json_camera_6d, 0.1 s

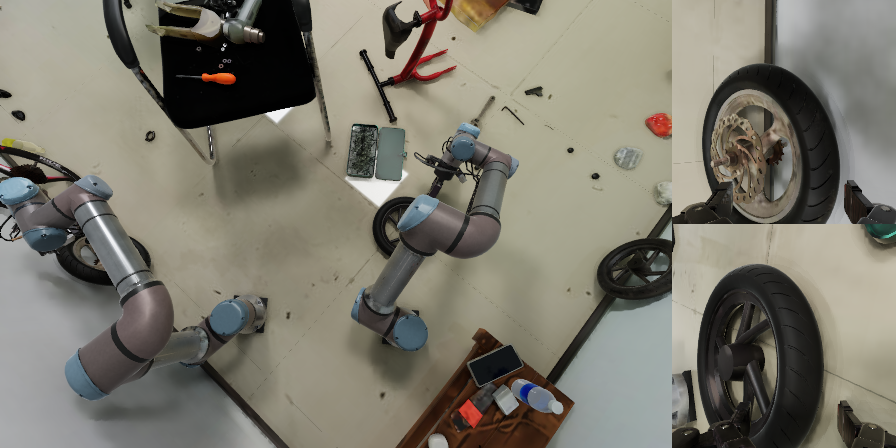R 379 -99 1313, -32 78 54, 35 -43 83, 72. L -867 69 1054, -23 49 84, -62 59 -52, 88. Camera 1334, -4 -21 -98
{"right": {"position": [0.379, -0.099, 1.313], "rotation": [-0.878, -0.459, 0.134, 0.351, -0.429, 0.832], "gripper": 0.072}, "left": {"position": [-0.867, 0.069, 1.054], "rotation": [0.749, 0.640, -0.169, -0.620, 0.588, -0.519], "gripper": 0.088}}

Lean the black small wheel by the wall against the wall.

{"right": {"position": [0.366, -0.097, 1.323], "rotation": [-0.878, -0.460, 0.133, 0.351, -0.428, 0.833], "gripper": 0.072}, "left": {"position": [-0.867, 0.069, 1.054], "rotation": [0.749, 0.641, -0.168, -0.620, 0.589, -0.519], "gripper": 0.088}}
